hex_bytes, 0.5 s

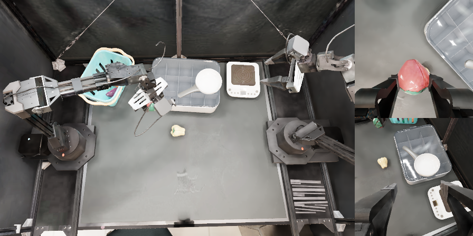R 281 697 416, -74 62 25, 30 -3 95, 71. L -100 886 380, 7 99 -8, 75 0 66, 47. Camera 1069, 0 94 35, 100 0 0

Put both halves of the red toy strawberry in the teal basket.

800800800800800800000AAF7687957F4837793680
